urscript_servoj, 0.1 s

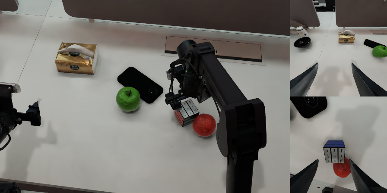R joints 22 115 101 -73 0 -11, 367 -165 84, -1 1 -100, 52 -86 -1, 78. L joints 7 33 27 -22 6 4, 267 322 166, 88 1 -48, 0 -100 0, 88. Camera -180 -91 960, 54 6 -84, 12 -99 0
servoj([0.3821, 2.0108, 1.7580, -1.2773, -0.0064, -0.1844]) # right
rq_move(29) # right
servoj([0.1252, 0.5680, 0.4725, -0.3788, 0.1077, 0.0731]) # left
rq_move(0) # left

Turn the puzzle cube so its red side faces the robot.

servoj([0.3828, 2.0352, 1.6671, -1.1599, -0.0062, -0.1891]) # right
rq_move(31) # right
servoj([0.1252, 0.5680, 0.4725, -0.3774, 0.1077, 0.0731]) # left
